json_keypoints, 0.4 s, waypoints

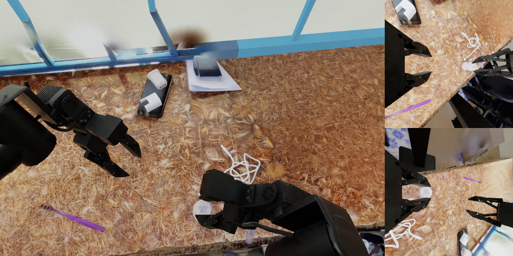R 299 26 72, 0 54 -84, 100 0 0, 38. L 364 235 71, -9 -44 -89, -97 26 -2, 51. Camera 165 22 740, 45 11 -89, 23 -97 0
{"right": {"points": [298.3, -39.2, 172.5, 269.6, 26.1, 71.7, 327.7, 26.2, 71.9]}, "left": {"points": [375.5, 287.2, 178.1, 330.1, 243.9, 69.9, 398.3, 225.7, 71.6]}}

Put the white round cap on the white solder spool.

{"right": {"points": [300.0, -39.5, 173.1, 290.2, 26.2, 72.7, 310.2, 26.3, 72.8]}, "left": {"points": [338.9, 264.8, 173.9, 283.3, 239.0, 64.9, 343.5, 203.3, 65.2]}}
